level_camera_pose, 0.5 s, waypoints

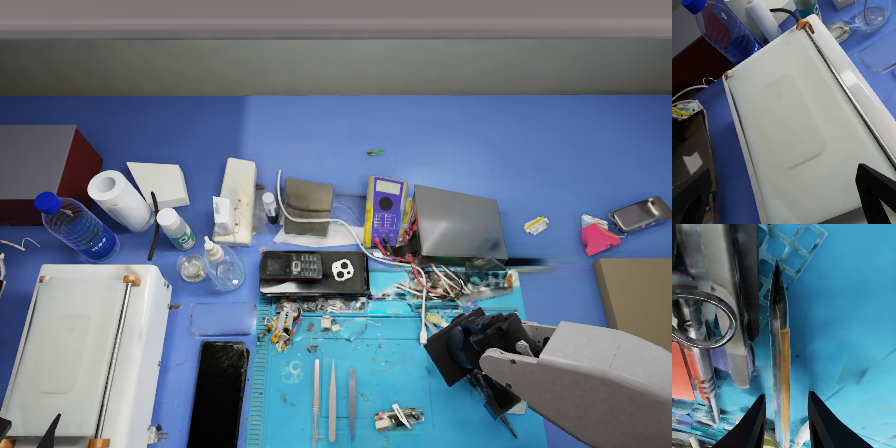R 174 730 129, -10 98 18, -85 1 -53, 26. L -368 556 25, -1 64 77, 84 42 -34, 89. Camera 743, 0 91 42, 100 0 0
R544683282490598518415501447026 L408639256499564577584542466089

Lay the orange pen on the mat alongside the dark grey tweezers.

R543684282489598518415501447000
